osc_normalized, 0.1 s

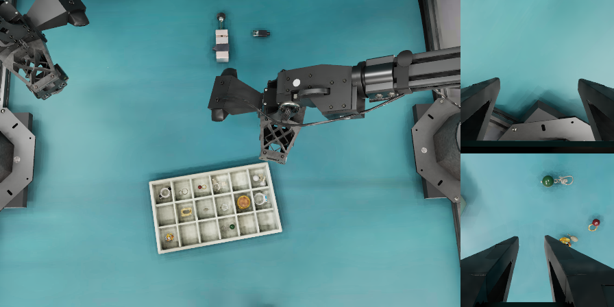R 40 -104 54, -1 -4 -100, 97 -26 0, 19. L 139 314 109, -1 1 -100, -81 -59 0, 63. Camera -152 -8 794, 20 0 -98, -2 -100 0

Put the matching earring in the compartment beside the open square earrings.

[0.068, -0.023, -0.002, 0.001, -0.002, -0.039, 0.41, 0.000, 0.000, 0.000, 0.000, 0.000, 0.000, -0.99]
